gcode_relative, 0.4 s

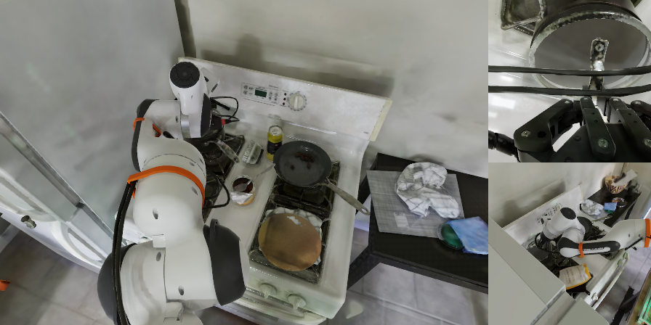R 802 360 185, 53 24 -82, -40 91 0, 16. Camera 152 -8 816, 59 18 -79, 29 -96 0

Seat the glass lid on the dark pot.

G91 G1 X-1.0 Y-0.3 Z-5.0 A-0.1 B0.3 C0.1 S44.8
